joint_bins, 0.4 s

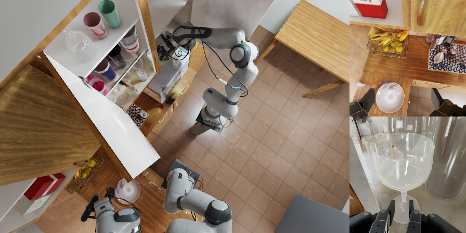R joints 77 -40 -102 -126 25 136 -106, 566 -432 617, 44 71 -55, 85 -53 0, 26. L joints 13 -52 23 -153 5 130 28, 350 519 780, 50 2 -87, 1 -100 -1, 89. Camera 126 84 1785, 9 -16 -98, -88 -48 0

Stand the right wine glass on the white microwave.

137 121 129 127 122 138 135 1 128 128 128 128 128 128 128 255
